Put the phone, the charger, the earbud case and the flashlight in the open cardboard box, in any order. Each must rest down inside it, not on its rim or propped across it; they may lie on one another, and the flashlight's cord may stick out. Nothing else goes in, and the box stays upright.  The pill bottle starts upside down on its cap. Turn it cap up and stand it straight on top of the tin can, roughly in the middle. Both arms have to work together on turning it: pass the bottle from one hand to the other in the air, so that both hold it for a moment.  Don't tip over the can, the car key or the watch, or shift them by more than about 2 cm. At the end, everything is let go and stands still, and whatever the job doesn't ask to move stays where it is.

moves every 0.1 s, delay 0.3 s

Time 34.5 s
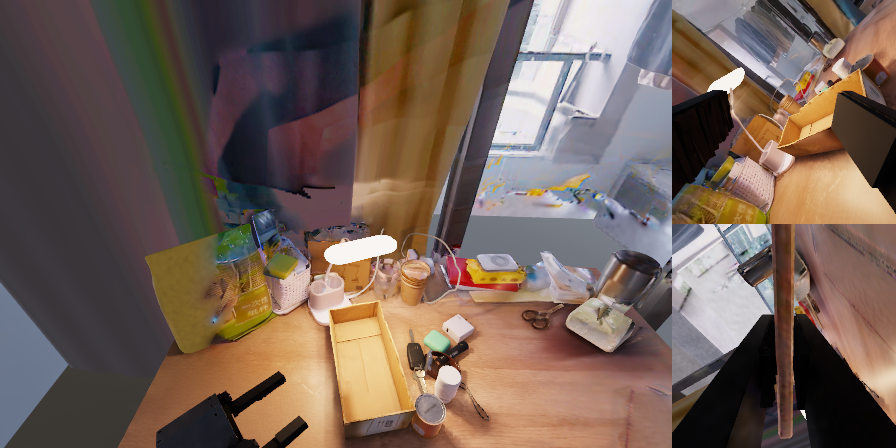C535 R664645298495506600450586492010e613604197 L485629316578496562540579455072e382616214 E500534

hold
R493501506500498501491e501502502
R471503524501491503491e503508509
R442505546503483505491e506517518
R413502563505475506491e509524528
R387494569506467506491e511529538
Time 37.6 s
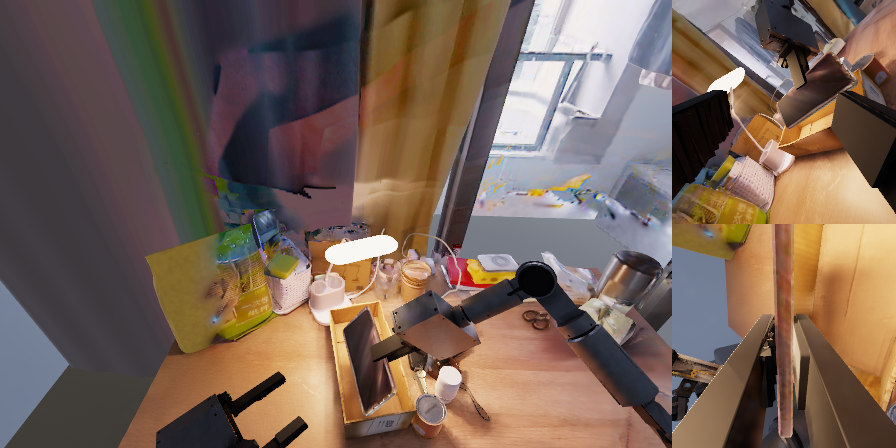C535 R520640340430571503571569513010e619619294 L485629316578496562540579454072e381616214 E500534

R496511499501500495491
R497512499501499496491
R499509499
R499507499
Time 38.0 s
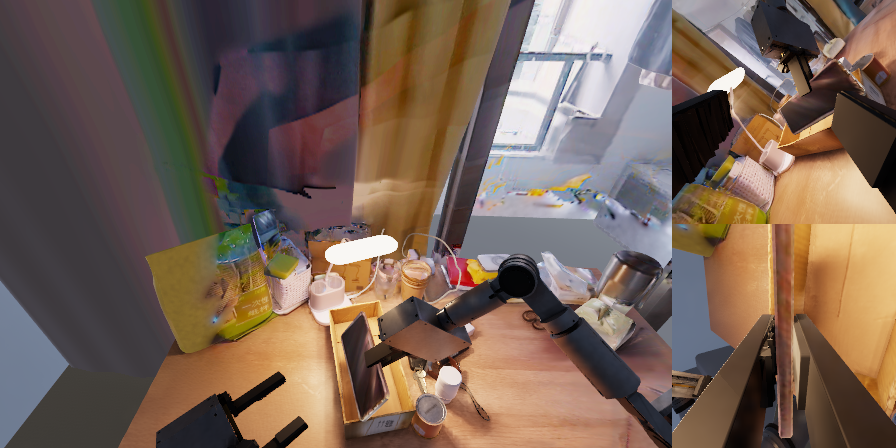C535 R518642341436577506577563514010e616618297 L485629316578496562540579454072e381616214 E500534

R500510499
R501510499
R501510499
R501510498
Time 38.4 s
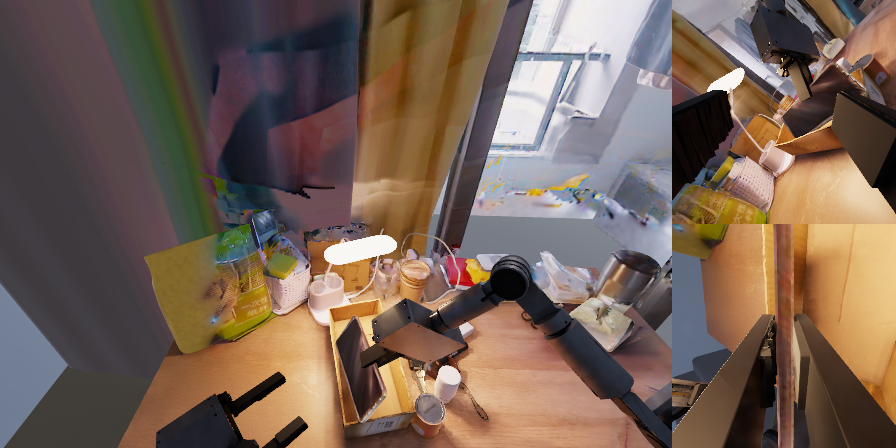C535 R516644341436577507577563513010e615618297 L485629316578496562540579455072e381616214 E500534

R501510498
R501511498501497499491
R502511497501497499490
R502509498501498499490
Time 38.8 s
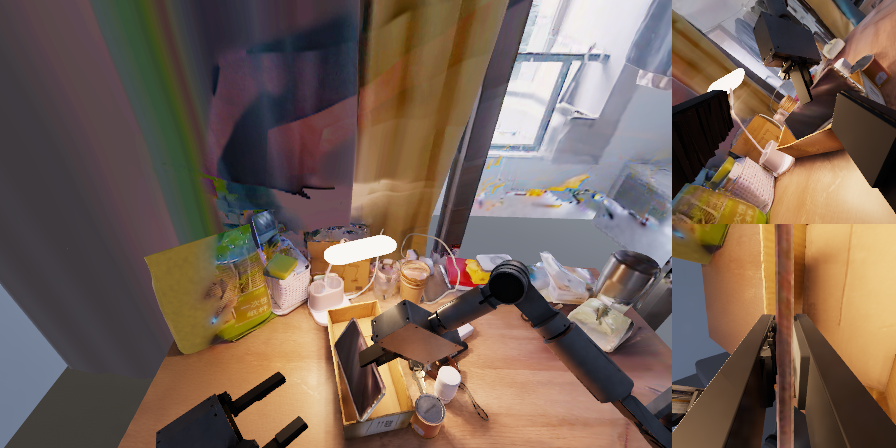C535 R516646342436576508576563512010e615619296 L485629316578496562540579455072e381617214 E500534

R502510497501498498490
R501508498 B500501505
R501508499 B500500507
R502508498 B500500506
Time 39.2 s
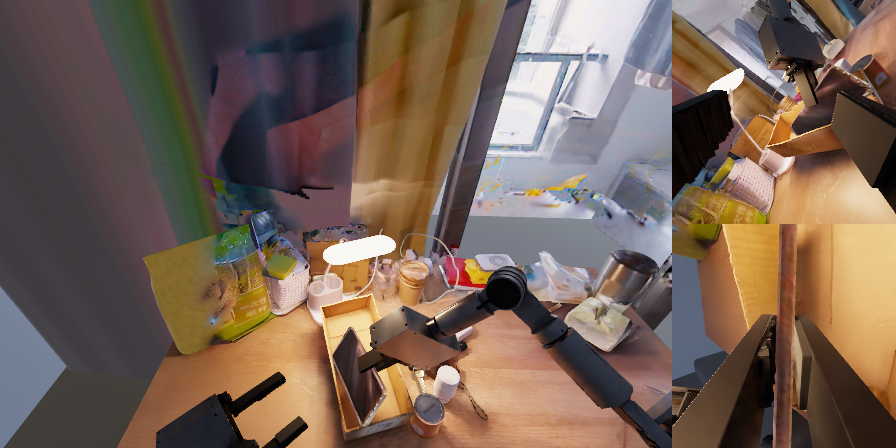C535 R515648342435576508576564512011e615619295 L485629316579496562540579455072e381617214 E500534

R502508498501497499490
R502509498501497499490
R501510497501497499490
R501510497502497499490
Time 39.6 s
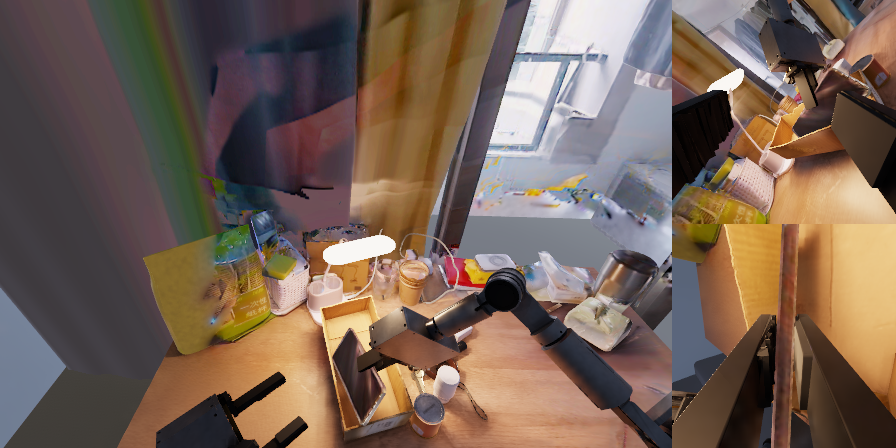C535 R515649343436576508576564511011e615619295 L484629316578496562540579455072e382617214 E500534

R502510497502497499490
R502509497501497498490
R500500500500500500491 B500500500
R500500500500500500490 B500500500
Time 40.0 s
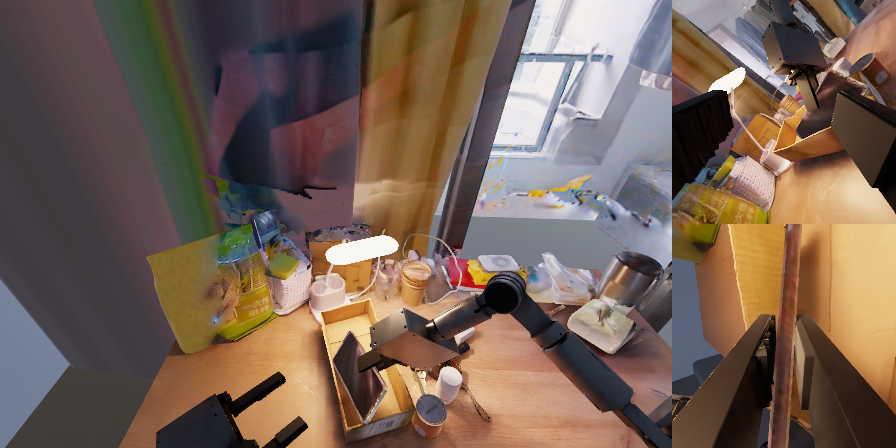C535 R515650343435576508576564511009e615620295 L485629316578496562540579455072e381617214 E500534

R502503497500499498491
R501500497
hold
hold
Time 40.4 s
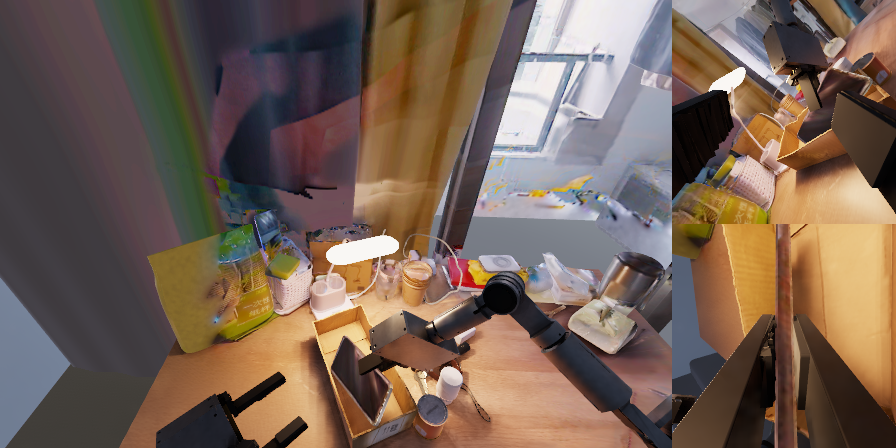C535 R516652342437577508577562512010e615620295 L485629316578496562540579455072e381617214 E500534

hold
R501497500
R502493501
R501492505500498500491
R499493507500496500491
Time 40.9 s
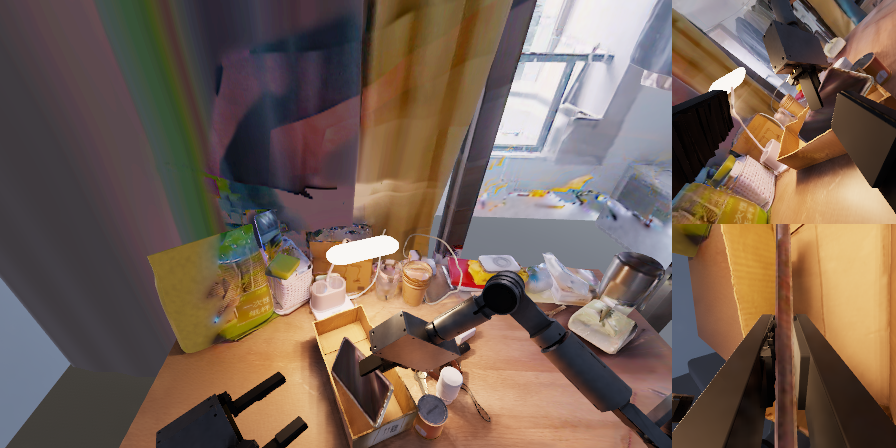C535 R516652341438578507578561513010e615619296 L485629316578496562540579455072e381617214 E500534

R498495509502496500491
R497497510503497500491
R496501505507499498491
R494503501512501496491
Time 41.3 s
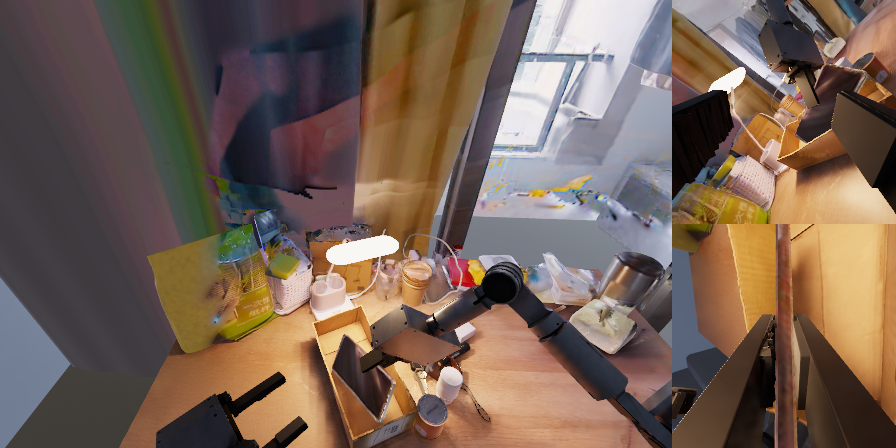C535 R516649344438578505578561517010e614618298 L485629316578496562540579455072e381617214 E500534

R494504498514503496491
R494505497514503497491
R494505496512502497491
R495505496511503497491
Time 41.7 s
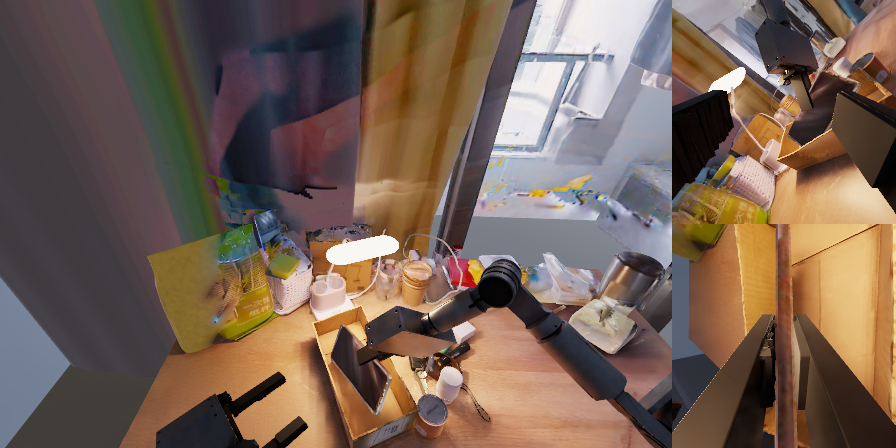C535 R515649346441579519580554525010e614618297 L485629316578496562540579455072e381617214 E500534

R496504497508502498491
R496503497507501498491
R496503499508502497491
R496503498508502498491
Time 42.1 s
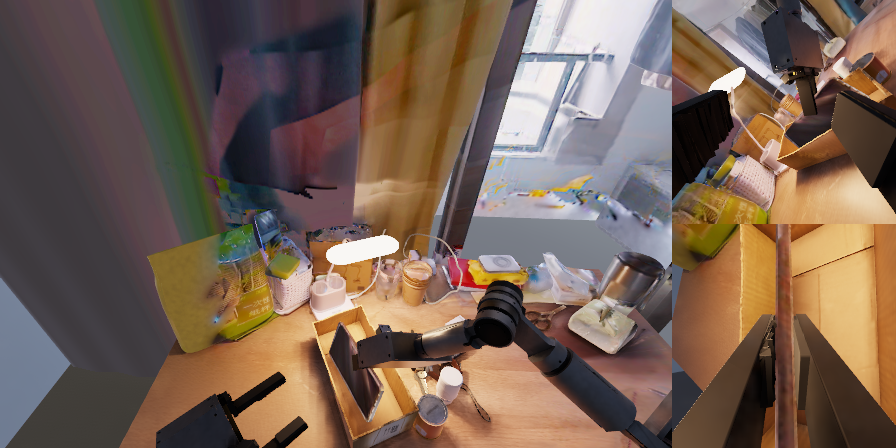C535 R513651344445577533583546530010e613621293 L485629316578496562540579455072e381617214 E500534

R497502498505501499491
R498503498502500499491
R498504499502501499491
R498504499503501499491
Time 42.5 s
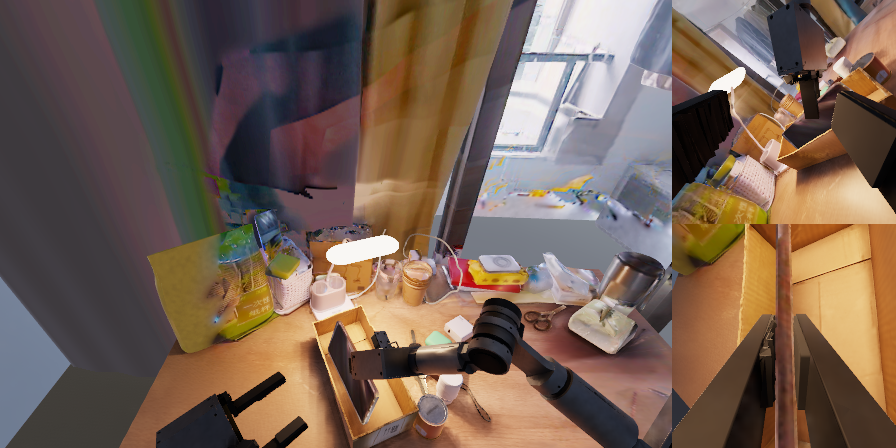C535 R512652344448575542585541532010e612623291 L485629316578496562540579455072e381617214 E500534

R498504498503500499491
R498504499503501500491
R498504499
R499505499
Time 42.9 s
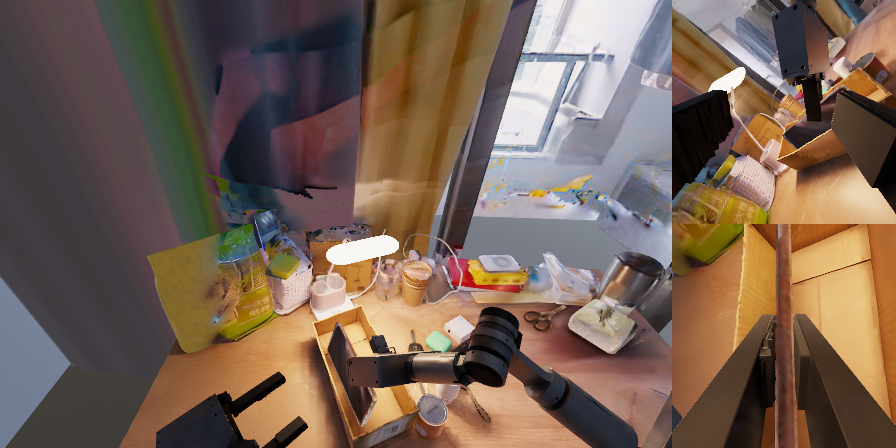C535 R511653344450573546586538534010e612623289 L485629316578496562540579455072e381617214 E500534

R499505499
R499504499
R499504499
R499503500
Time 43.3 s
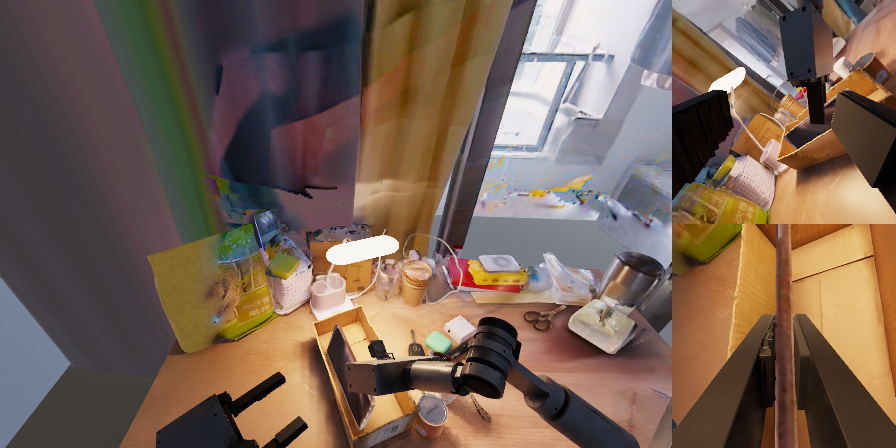C535 R510655344450572548587537533010e612624287 L485629316578496562540579455072e381617214 E500534

hold
hold
hold
hold
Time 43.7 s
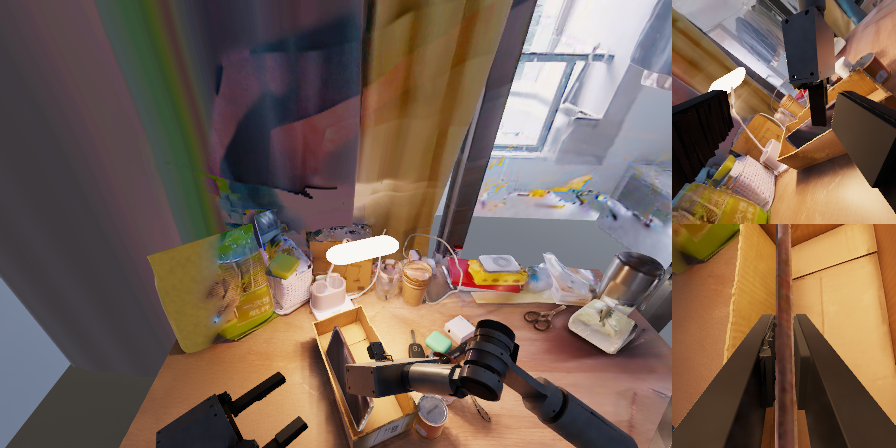C535 R510656344450573548587537533010e611624287 L485629316578496562540579455072e381617214 E500534

R500501500500500500523
R500501500500500500523
R501501499500500500509
hold
hold
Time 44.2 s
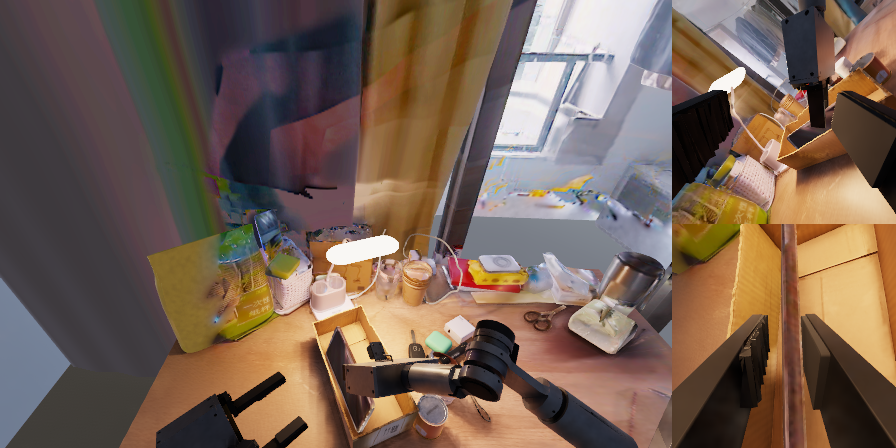C535 R510656344450572548586537533032e611624287 L485629316578496562540579455072e381617214 E500534

hold
R504504502492497496500
R508507504486494493500
R508505508485493493500
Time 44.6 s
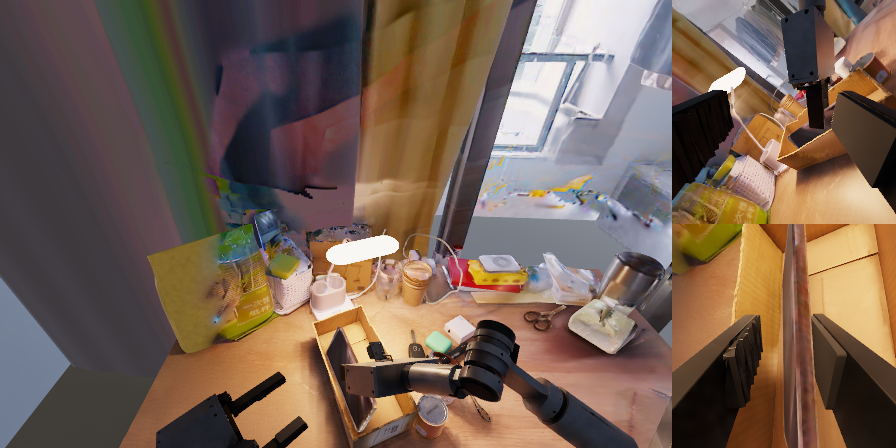C535 R510656344450572548586538534032e611623289 L485629316578496562540579455072e381617214 E500534

R508506506484493492500
R508506506486494491500
R508506507487495489500
R509507506490496486500
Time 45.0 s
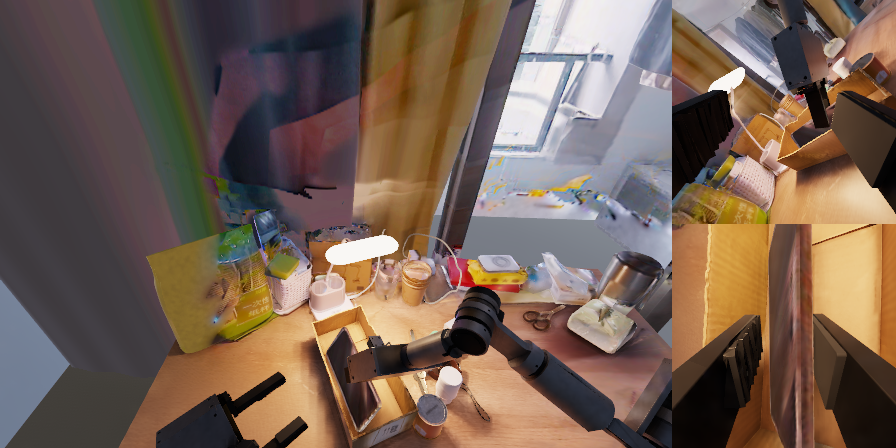C535 R513660344456586524587535534032e607619298 L485629316578496562540579455072e381617214 E500534

R507506506493496484500
R507507504494497483500
R507505505495497482500e460484511
R504497503497498488500e469490504
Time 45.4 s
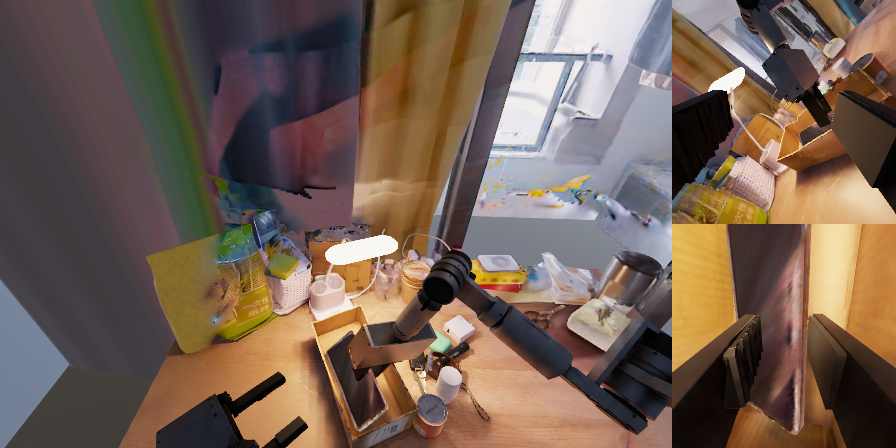C535 R518663347474596508591522534032e597611308 L485629316578496562540579455072e381617214 E500534

R498488500499499496500
R498486500
R499486500500500499500
R499487500e489499498
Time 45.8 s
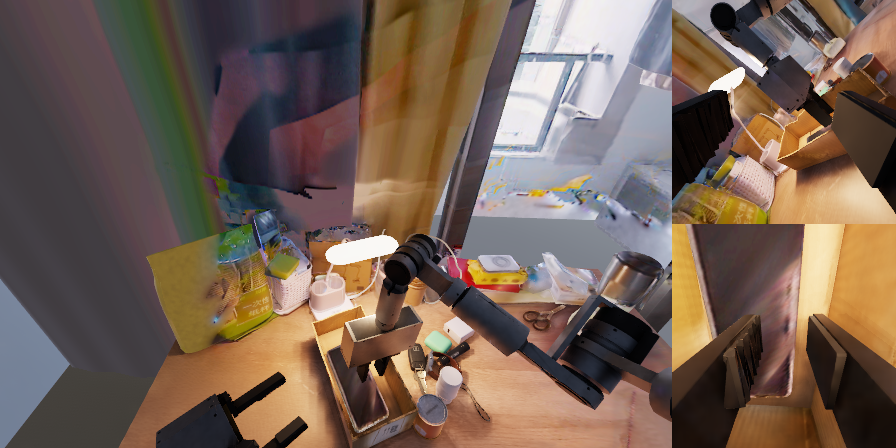C535 R520662348492600502593507537032e586606312 L485629316578496562540579455072e381617214 E500534

R499487501500500499500e488500496
R499487499
R501487500500500498500
R502487501
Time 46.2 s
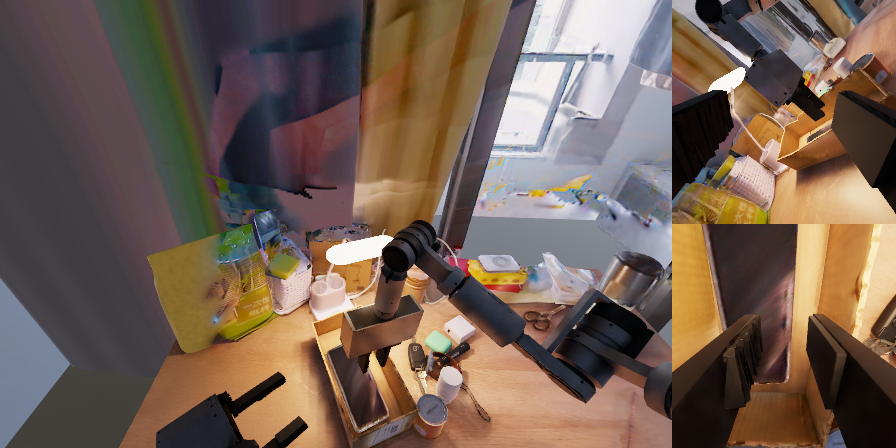C535 R520656348493600503593505536032e583604313 L485629316578496562540579455072e381617214 E500534

R502486502500500498500e490497499
R505489503e490499498
R507493503499500498500
R508497503
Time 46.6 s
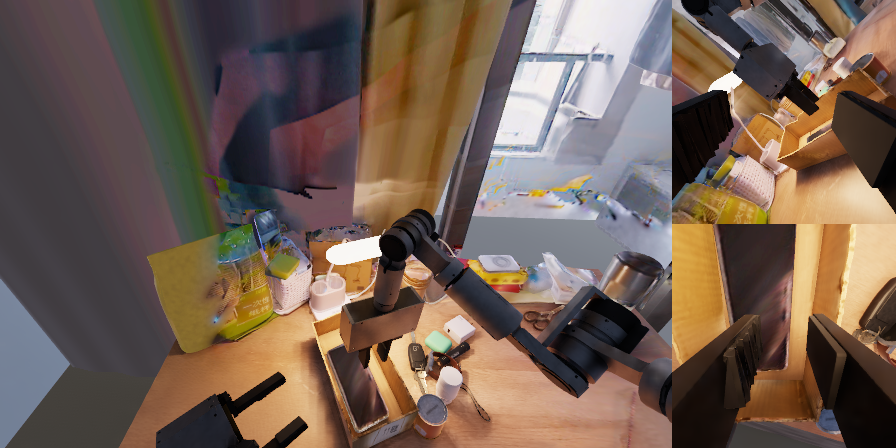C535 R522650349497600503593502536032e581602314 L485629316578496562540579455072e381617214 E500534

R506499503
R505501502
R504501502499500500500e494504495
R504501502e493504494
